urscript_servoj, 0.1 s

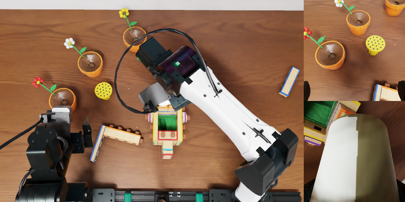R joints 43 107 106 -82 14 -78, 309 -35 218, 25 -10 -96, 85 50 17, 74. L joints 1 26 36 -47 -1 2, 208 260 217, 81 5 -59, 3 -100 -4, 89. Camera 24 31 901, 34 0 -94, 0 -100 0
servoj([0.7527, 1.8695, 1.8552, -1.4362, 0.2490, -1.3665]) # right
rq_move(47) # right
servoj([0.0200, 0.4481, 0.6226, -0.8180, -0.0126, 0.0281]) # left
rq_move(3) # left

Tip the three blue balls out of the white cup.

servoj([0.8708, 1.8169, 1.8889, -1.4651, 0.0645, -1.3259]) # right
rq_move(162) # right
servoj([0.0240, 0.4408, 0.6441, -0.8220, 0.0235, -0.0009]) # left
rq_move(1) # left
